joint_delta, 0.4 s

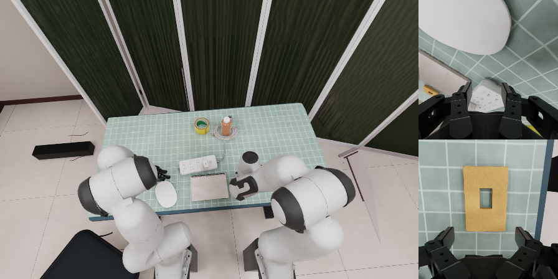R joints 2 0 18 -163 -1 163 62, 338 -124 60, 0 -1 -100, -100 -7 0, 85. L joints 24 13 3 -145 -57 127 -102, 401 311 73, 14 -67 -73, 78 53 -33, 42. Camera -98 39 1238, 53 2 -85, -1 -100 -3

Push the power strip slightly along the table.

R500500500500500500500501 L469523471535517551602499
